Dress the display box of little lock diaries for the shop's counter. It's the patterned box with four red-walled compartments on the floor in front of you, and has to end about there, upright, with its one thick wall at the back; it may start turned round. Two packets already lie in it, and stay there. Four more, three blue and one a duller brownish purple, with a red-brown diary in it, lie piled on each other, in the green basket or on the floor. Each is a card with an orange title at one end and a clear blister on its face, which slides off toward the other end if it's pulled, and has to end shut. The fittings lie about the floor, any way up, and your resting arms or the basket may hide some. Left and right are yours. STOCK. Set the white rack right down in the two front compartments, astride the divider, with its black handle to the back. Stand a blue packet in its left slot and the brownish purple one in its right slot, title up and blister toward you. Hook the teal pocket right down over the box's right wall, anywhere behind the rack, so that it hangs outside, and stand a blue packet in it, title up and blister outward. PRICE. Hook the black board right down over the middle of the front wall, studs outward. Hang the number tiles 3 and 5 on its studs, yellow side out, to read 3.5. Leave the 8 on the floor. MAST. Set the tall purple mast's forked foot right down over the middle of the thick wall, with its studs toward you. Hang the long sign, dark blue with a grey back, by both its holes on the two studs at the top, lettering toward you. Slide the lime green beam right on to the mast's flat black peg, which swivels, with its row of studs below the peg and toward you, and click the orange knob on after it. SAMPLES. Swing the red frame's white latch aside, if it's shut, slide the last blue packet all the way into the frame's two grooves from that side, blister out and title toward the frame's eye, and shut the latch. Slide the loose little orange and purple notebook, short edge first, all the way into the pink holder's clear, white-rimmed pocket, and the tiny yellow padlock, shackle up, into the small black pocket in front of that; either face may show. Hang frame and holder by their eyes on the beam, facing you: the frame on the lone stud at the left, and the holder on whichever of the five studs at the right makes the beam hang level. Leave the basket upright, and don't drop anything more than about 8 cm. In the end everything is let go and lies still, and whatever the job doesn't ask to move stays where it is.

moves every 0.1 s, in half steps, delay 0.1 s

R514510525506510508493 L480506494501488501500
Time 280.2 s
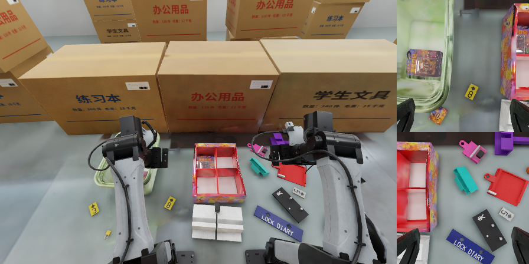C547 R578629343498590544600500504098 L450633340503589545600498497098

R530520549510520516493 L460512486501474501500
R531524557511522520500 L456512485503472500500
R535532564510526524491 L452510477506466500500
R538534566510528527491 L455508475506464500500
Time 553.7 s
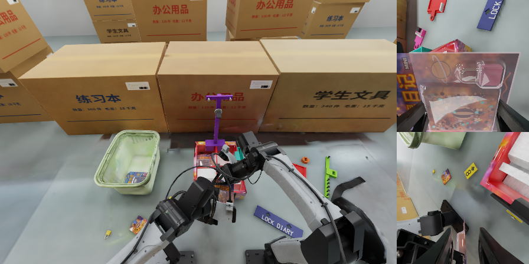C547 R514651328427567486557570542029 L519654313556574537485553416068

R500502500499500501471
R500502500499500501471
R497500497499498501489 L504496501
R497498497 L506492503
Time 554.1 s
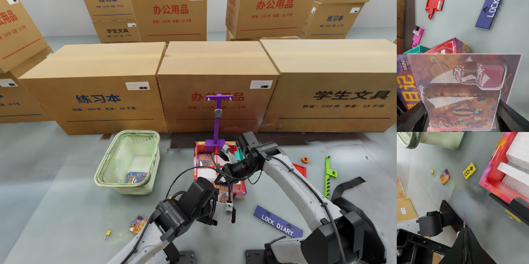C547 R514651329428568487558570541002 L518655313556575536485552416067

R497498497 L506492503
L506492503
L506492503
L504492504
L504492504
L504492504
L504492504
L503492503
L503492503
L503492503
L504494501
L501496501
L499500501
L494508497499500501514
L492516492496500504514
L484502487494500506511
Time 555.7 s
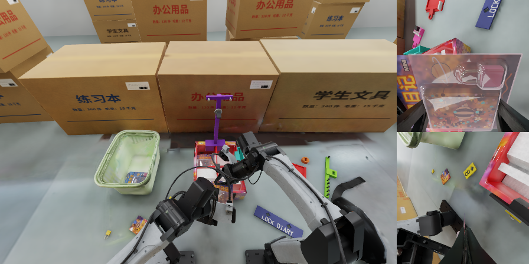C547 R514651328427567486556570544002 L519654313557574537485553416079

R501500501494504500499 L472492477492500508500
R503500503494506500499 L466476475493500507500
R503502506496506499499 L462466473493498507500
R504504507497506497499 L462466476494498506500
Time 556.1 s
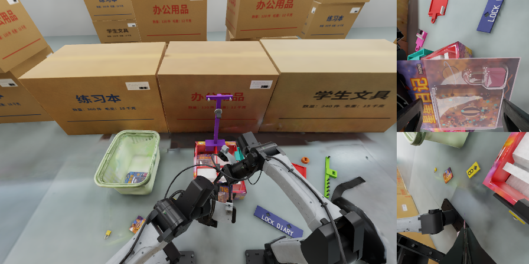C547 R513650327427566485555571544002 L518648312558572537485554417080

R504504507497504497499 L462474476494498508500
R504502507 L463498477492498511500
R504502504 L466512477490498513500
R503498503 L469522480487498513500
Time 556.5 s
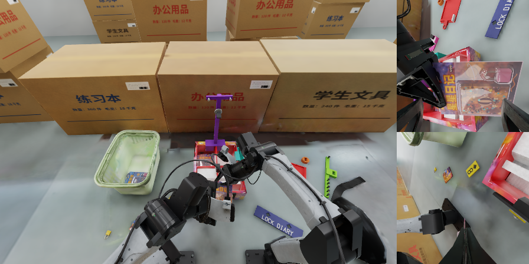C547 R513651328427566484556572542002 L516641311560570539487557419080

L473524482487498513500
L475522483489498511500
L476522482489498511500
L475522483489498511500
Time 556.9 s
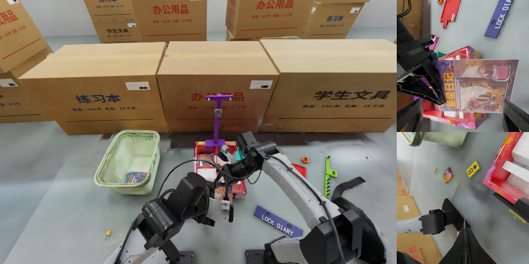C547 R513651328427566484556572542002 L516640311560570539487557419080

L476522484490498510500
L479522484492498511500
L484520487492500508500
L490516490494500506500
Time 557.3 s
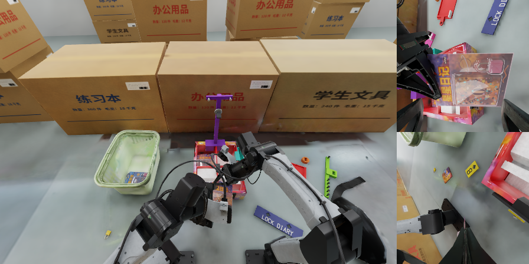C547 R513651328427567485556571542002 L513642309558573537486554417080

L494510497
L499506499
hold
hold
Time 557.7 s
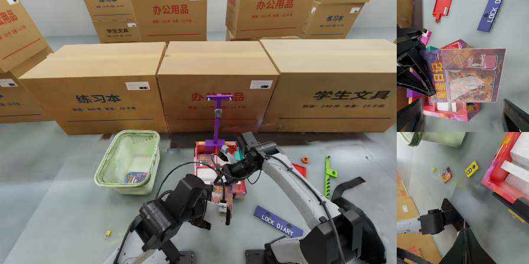C547 R514651328427567485557571542002 L513643309557574536485553416080

hold
R504496507510492507499 L480502509494484500500
R507494516520482514499 L460502514487468499500
R511488528528474520499 L446500520483454497500
R509486534531468523499 L442494521482448493500
R509484540534466523499 L442486521483446492506
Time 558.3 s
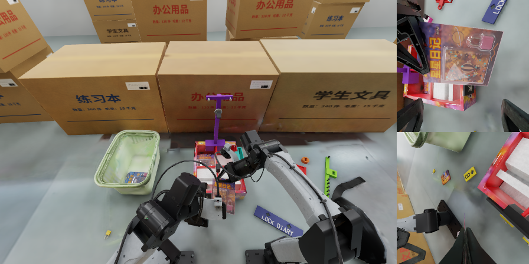C547 R516649333425565488550568554002 L506644312551576541501547412080

R510482541535464521499 L441484523484444490506
R511478542537464523499 L443484520487446490505
R511476545537464523499 L443486520487446490500
R513480544537464523499 L443488520487446490500
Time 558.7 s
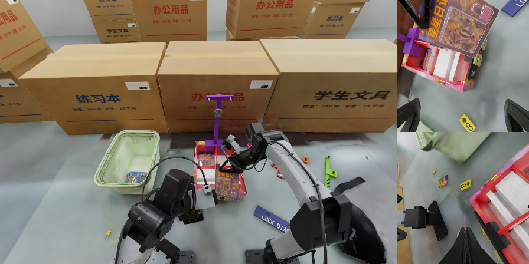C547 R519645342422562490536557574002 L496643315542577548527539412088

R513480544537464523499 L442486521487444490500
R513486541540464523499 L442488521487444490505
R511490540540464523499 L445490521487444490505
R510500533540466523499 L443494523486444489500
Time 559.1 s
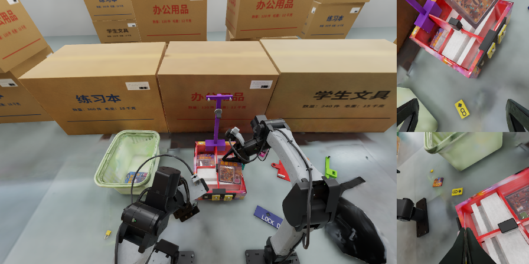C547 R523642352419559491520540589002 L486641318533578554552532421092

R510508530540466523499 L443494523487444490500
R507524518535468521499 L441492523489444489500
R504534513533472518499 L442490521489446489500
R497542500520480514499 L441490520490444487506
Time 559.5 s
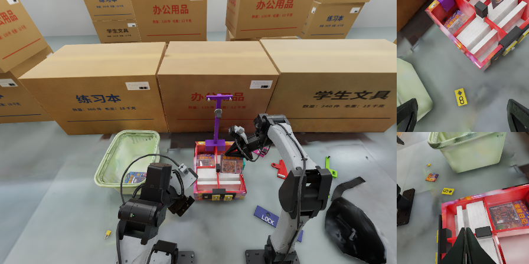C547 R526644357417556491503520598002 L476641321522580556574524437092

R494546489506488511499 L441490520491444489506
R493538490499494510499 L441492520491444489500
R492522494497496508499 L438492520491444489500
R493508499497498508499 L435492520491444489500
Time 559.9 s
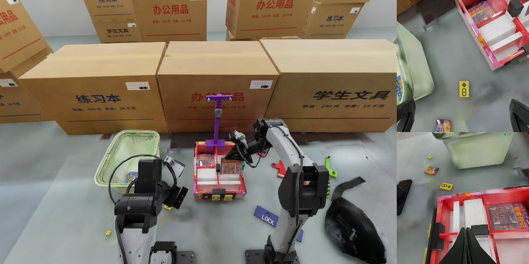C547 R526649356417555490498516599002 L467641323512581557589516458097

R492506497494500508499 L434492518491444489500
R493506496494500508499 L432492520491444489500
R493506496492500508499 L431490518491444489500
R493506496493500507499 L428490518491444489500
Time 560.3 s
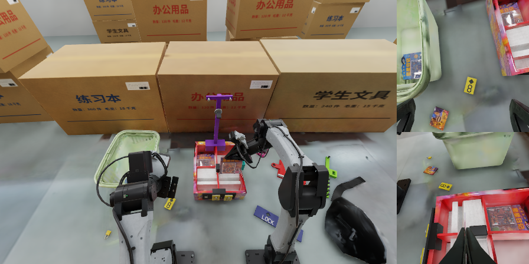C547 R526649356416554490498515599002 L456641326502584555598508484097

R494504497494500506499 L428490518491444489500
R497508497494500503499 L429492517490446490500
R499506499 L436492516492452492500
R499504499 L445490510494460494500
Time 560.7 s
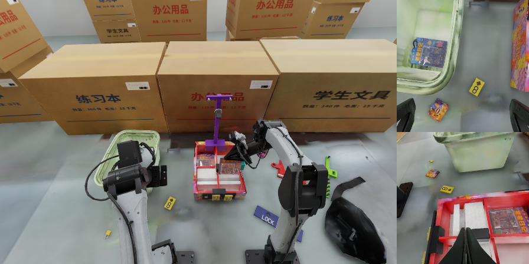C547 R525649355415552489497517599002 L446641329495587549600500509097

L452492509496466496500
L460494506494472497500
L465494504496476499500
L470494504496480499500
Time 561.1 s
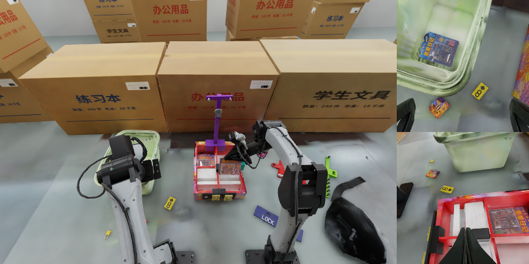C547 R525649355415551489497517599002 L440640330491588547597497522097

L472496503494480500500
L476496501496484501500
L475496503496484501500
L473496501496484501500
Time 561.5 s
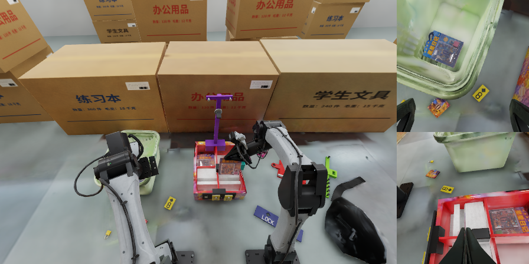C547 R525649355415551489497517599002 L438640330490588546596496528097

L477496503496486501500
L482498501496490501500
L487498499496492501500
L487496499497492503500
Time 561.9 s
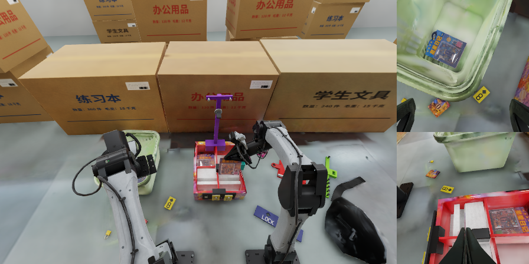C547 R525649355415551489497517599002 L436640331489589545595496531097

L489496497497492503500
L489498497497494503500
L490498499497494503500
L493500499
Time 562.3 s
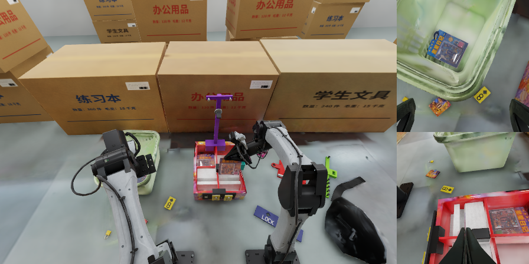C547 R525649355415551489497517599002 L435640331488589544594496533097

hold
hold
hold
hold
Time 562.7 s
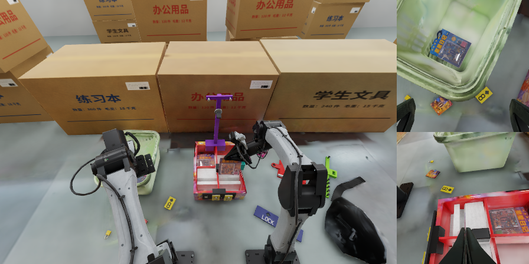C547 R525649355415551489497517599002 L434640330486589543594497535097

hold
R503506500
R504512501500498497499
R506516503
R504520504
R506524503
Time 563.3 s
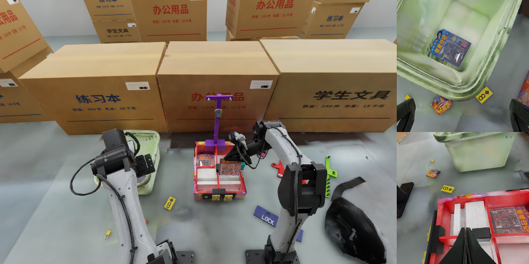C547 R525651355415551488497518598002 L434640330486589543594498535097

R506522503
R506522503506498497499
R506524506508500497499
R506522506508500497499
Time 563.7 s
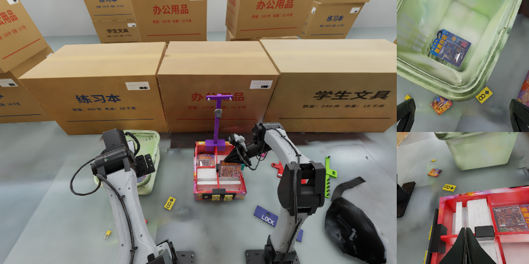C547 R525653354415551487497521598002 L434640330486589543594498535097

R504520507510500496499
R500500500500500500499
R500500500
hold
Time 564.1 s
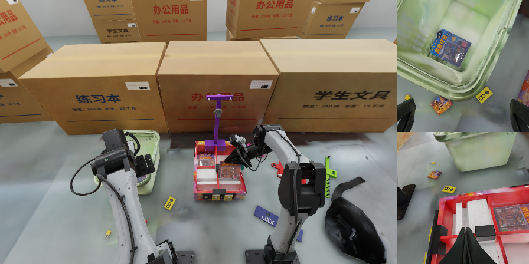C547 R525654354414549487498522598002 L434640330486589543594498535097

hold
R503500503504498496499
R507500504506498492499
R507500507508496492499
R508500508510496490499
R507502507510496493499
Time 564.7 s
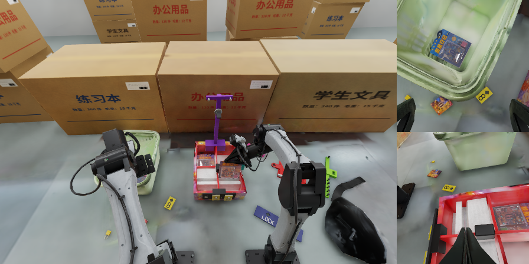C547 R526653354415551488498520598002 L434640330486589543594498535097

R504504507507498496499
R503506506506498497499
R503506506
R503506506
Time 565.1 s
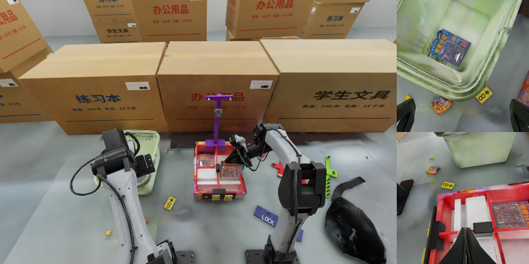C547 R526654354416552488498519598002 L434640330486589543594498535097

R501508504
R501508504
R501508504
R503508506
R503508506
R501506504
R501506504
R500504503
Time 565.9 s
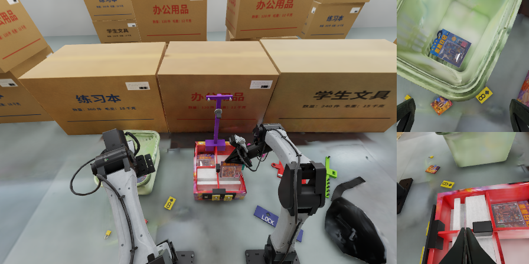C547 R526654355416553488497518598002 L434640330486589543594498535097

R500504503
hold
hold
R500504500
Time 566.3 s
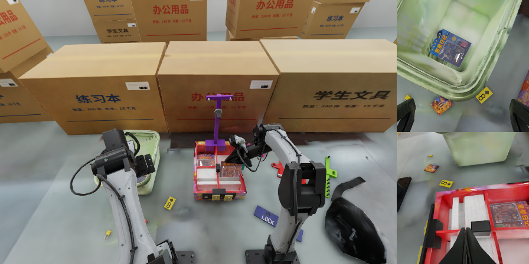C547 R526655355416553488497517599002 L434640330486589543594498535097

R499506501
R497510500
R497510500
R499512499
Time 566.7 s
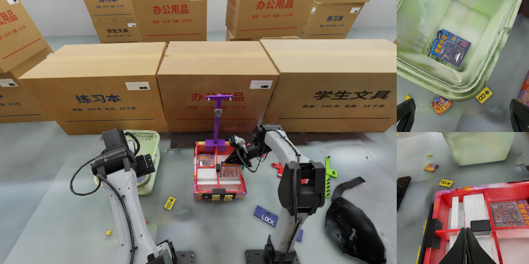C547 R526656355416553488497517598002 L434640330486589543594498535097

R497512497
R497516497
R499518496
R499508499
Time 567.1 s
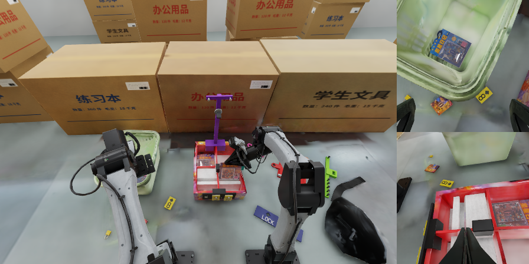C547 R526658354416552487497519598002 L434640330486589543594498535097

hold
R497496503
R497496503
R497494503
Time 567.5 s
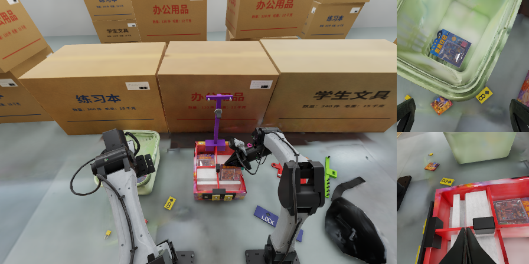C547 R526659354416552487497519598002 L434640330486589543594498535097

R497494503
R499494501
R499494501
R499492501
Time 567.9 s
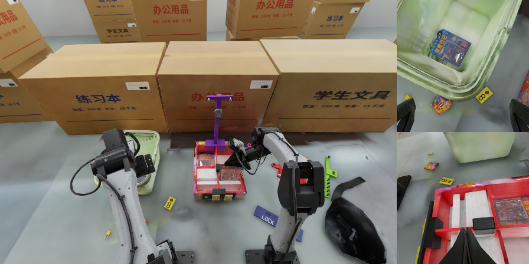C547 R526660354416553487497520598002 L434640330486589543594498535097

R500492503
R500492500
R501492501
R500494500
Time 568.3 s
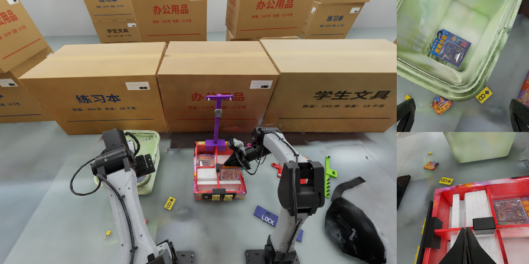C547 R526659354416553488497518598002 L434640330486589543594498535097

R501496501
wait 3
R499502501
R499506501
R500508503503500503499
R500512503
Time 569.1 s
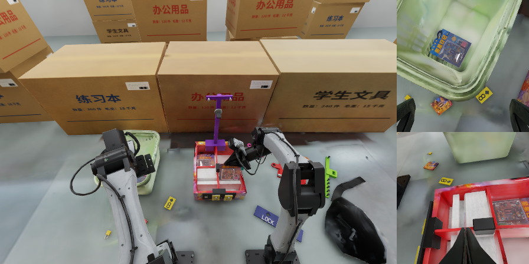C547 R526659354416553488497518598002 L434640330486589543594498535097

R499516501
R499516501
R499518501
R499520501
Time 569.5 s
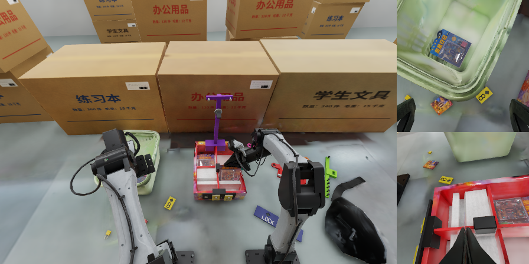C547 R526661354416553488497518598002 L434640330486589543594498535097

R499520501
R500500500500500500499
hold
hold
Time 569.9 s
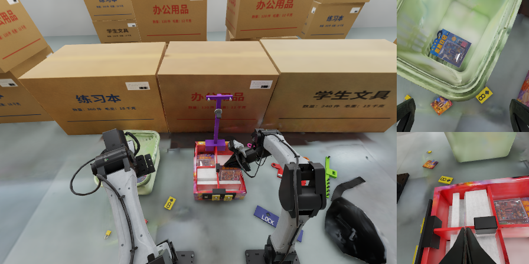C547 R526661353416553488497516599002 L434640330486589543594498535097

hold
R501504504
R503508506501500501499
R503512503
R501518504
R501524501
R503530500
R503530500
R501534499
R503532500494500500499
R503530500
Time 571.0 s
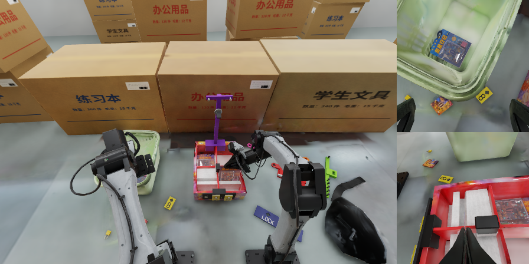C547 R526662352416553489496515599002 L434640330486589543594498535097

R503526500
R503526500
R503526500
R503526500
R503524500
R503522500
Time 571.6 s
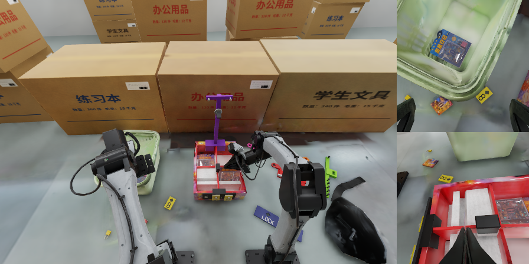C547 R526663352416552488496515599002 L434640330486589543594498535097

R504518501
R504512501
R503510500
R500504500
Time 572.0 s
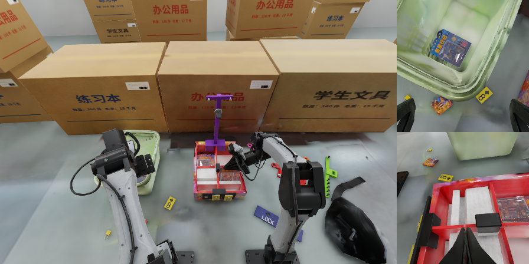C547 R526664352415552488496516599002 L434640330486589543594498535097

R497500500
R499500490489500497514
R500498480483500497510
R516480484483500497506
R531458489487502499500
R538446499494502500500
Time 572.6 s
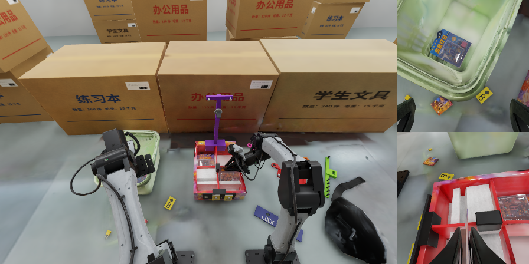C547 R527664353416553487496518598011 L434640330486589543594498535097

R538442499500500500500
R525456491
R514466486493498499500
R507476482489498500500
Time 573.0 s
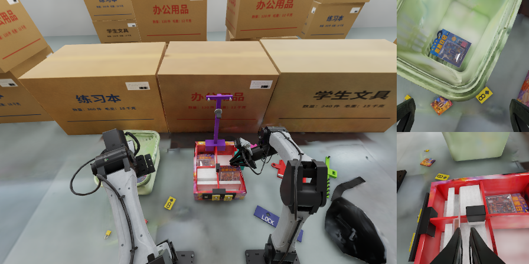C547 R533659356416553491497512599011 L434640330486589543594498535097

R504480482489498500500
R503480483489500500500
R501482484490500499500
R500482483490500499500
